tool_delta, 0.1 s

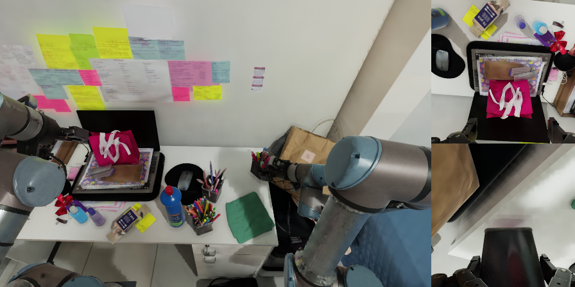R 251 874 616, -46 68 56, -78 -1 -63, 77. L -426 514 458, -3 87 50, -100 1 -8, 88. Camera 947, 2 75 66, 100 -2 0

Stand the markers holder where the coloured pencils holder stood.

R487500489500500500460 L500500500500500500501
